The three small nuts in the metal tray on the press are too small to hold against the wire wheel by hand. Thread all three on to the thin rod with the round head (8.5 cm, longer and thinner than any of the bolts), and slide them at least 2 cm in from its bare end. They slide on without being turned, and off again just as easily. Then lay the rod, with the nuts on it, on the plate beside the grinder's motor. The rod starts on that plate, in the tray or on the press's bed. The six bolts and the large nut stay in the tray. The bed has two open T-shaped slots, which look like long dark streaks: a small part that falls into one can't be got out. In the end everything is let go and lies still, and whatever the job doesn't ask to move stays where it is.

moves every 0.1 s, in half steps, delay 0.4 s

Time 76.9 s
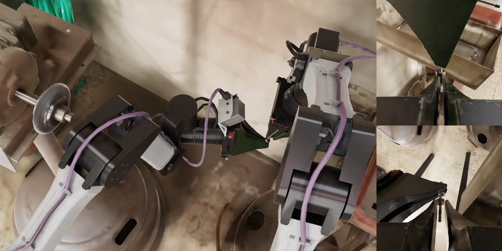C563 R542723353479596518594525477011 L542731353600499497497489401003

L500496502
L500496502
L500496502
L500496502
hold
hold
hold
hold
L500496502
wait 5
R512474530500498500521
R524450565502494500521
R546452573511480494518
R555476547511466492500
R561510501502458489500
R570524495502454487500
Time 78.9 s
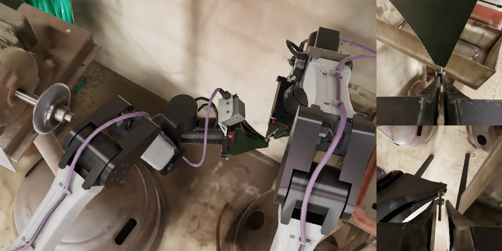C563 R544720359480596520595524478030 L542731353600499497497489401003

R577528498503450483500
R580524504507446480500
R584528505506446479500
R590534502504446479500
R567530500501460484500
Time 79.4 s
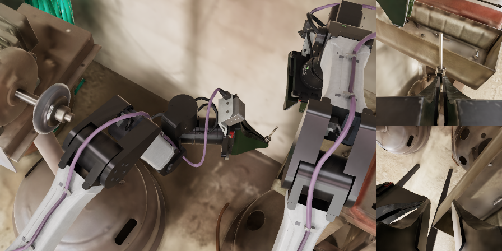C563 R556718367483595526598517502030 L542731353600499497497489401003

R569534498499460482500
R573538497498456480500
R561532499499464482500
R564540494497464482500
R564542494497464482500
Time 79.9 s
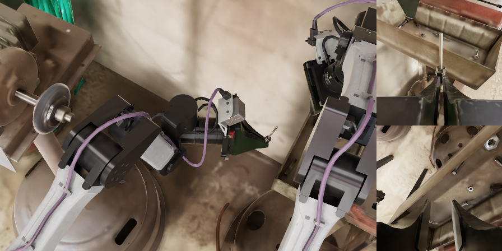C563 R570723367485595527595507530030 L542731353600499497497489401003

R559542499495466485500
R548546497496472487500
R536542495496478489500
R528538495498484490500
R521540492497488492500
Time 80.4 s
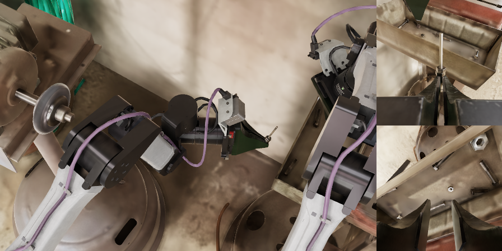C563 R579729366486596524586500551030 L542731353600499497497489401003

R518544487495492495500
R518544485493494495500
R516544485493494495500
R516544485493494495500
R515544483493496495500
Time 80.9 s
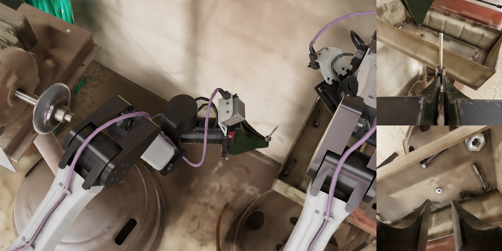C563 R583733366488596523580495560030 L542731353600499497497489401003

R514538485491498498500
R514534485491500498500
R512528488493500497500
R512524490493500497500
R510522490493500497500
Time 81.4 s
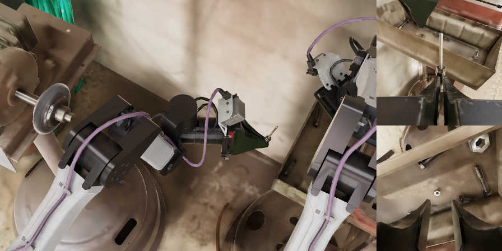C563 R584736366488597523577494563030 L542731353600499497497489401003

R510522488494502499500
R508518490494502499500
R507512493
R504502497
R503496504
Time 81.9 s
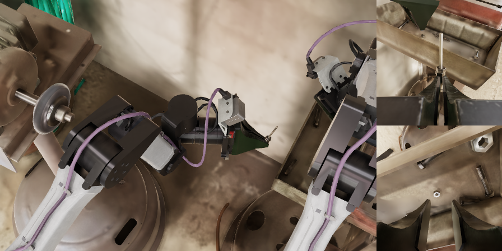C563 R584738365488597522577495564030 L542731353600499497497489401003

R501494506
R501494506
R501494506
R501494506
R501494506
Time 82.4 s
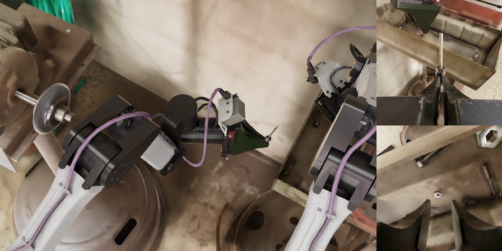C563 R585740364489597520577496563030 L542731353600499497497489401003

R501496504
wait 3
R497510496498500500500
R497520492496500503500
R498526488494500503500
R496526489494500503500
R498526488494500503500
R498524490
R498524490494500503500
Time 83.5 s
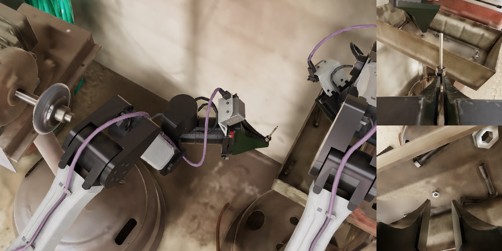C563 R585741364489597520577496563030 L542731353600498497497489401003

R496526489494500503500
R496528487492500503500
R498520488
R499512492
R499508494
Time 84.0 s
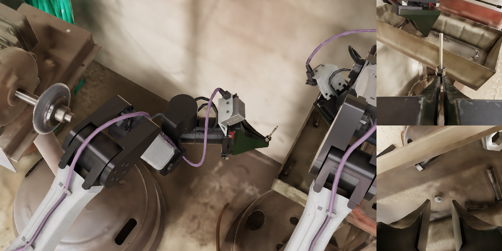C563 R585744363488598518577498563030 L542731353600498497497489401003

R499508494
R499508492
R499508492
R499508492
R499508492
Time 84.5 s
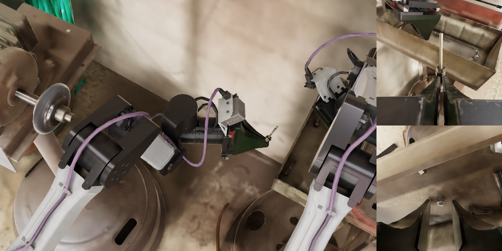C563 R585746363487598517577499563030 L542731353600498497497489401003

R499508492
R499508492
R499508492
R499506492
R499506492
R497506492
R499506494498500500470
R497506494498500500470
R495506493498500502485
R492506491496502503491
R492506491496502503491
R492506491496502503491
R485466486497510505491
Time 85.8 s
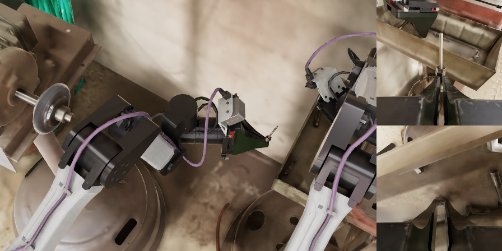C563 R585746363488598517577498564011 L542731353600498497497489401003

R478426480499516508491
R460396473502530512491
R443368466507540515491
R433344480517548515491
R448362505522536510491
R441372511525538512491
R427388503525540516491
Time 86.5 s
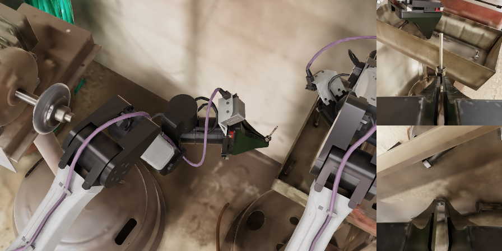C563 R582743357485598512582505557011 L542731353600498497497489401003

R410386496528544517491
R405376513535544516491
R405372527543546514491
R406384531548546516491
R407400527546544518491
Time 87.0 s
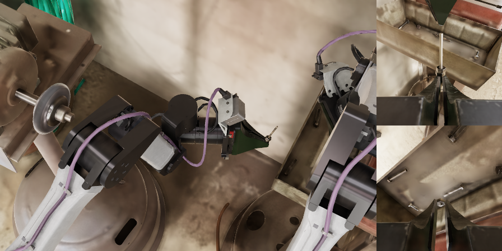C563 R573727350483597519593509535011 L542731353600498497497489401003

R431418533539534515491
R437424536539532515491
R441432535539530513491
R438434526539528513491
R451432533536518510491
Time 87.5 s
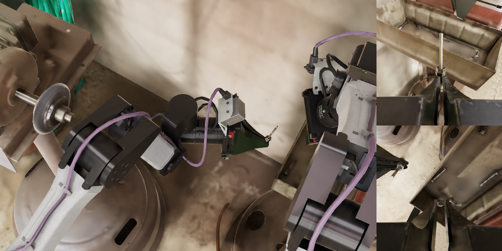C563 R558715347484593534598513512011 L542731353600498497497489401003

R463440541536514508491
R469452544534512506491
R466462539530510507491
R466458539529508505491
R471454540531508504491
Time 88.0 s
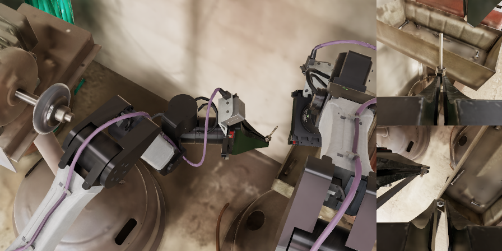C563 R551713347485589543598517498011 L542731353600498497497489401003

R473454540531508502491
R472454538531506502491
R475448539531506501491
R481444538531504501491
R486440537530502499491
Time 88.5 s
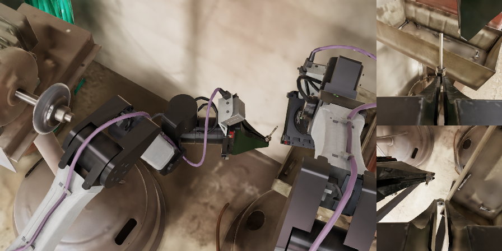C563 R547717347485588545598521492011 L542731353600498497497489401003

R488440535528502499491
R488442533528500497491
R487442531526500497491
R489446528524500498491
R494458521518500499491
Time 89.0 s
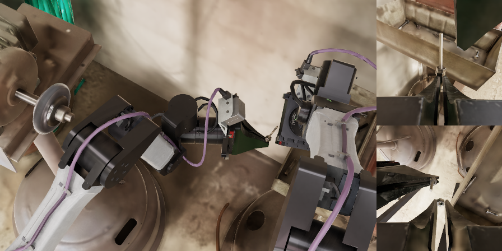C563 R546718348485587547597522490011 L542731353600498497497489401003

R496476513510500500491
R497492505
R496502499
hold
hold
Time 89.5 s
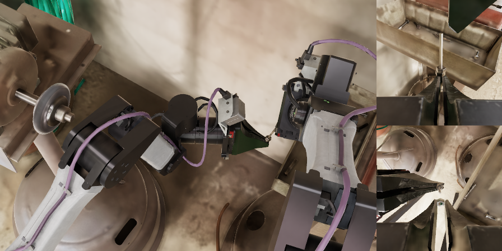C563 R545711352487581557597521492011 L542731353600498497497489401003

hold
hold
hold
R501504504500502502491
R502508510501504504491
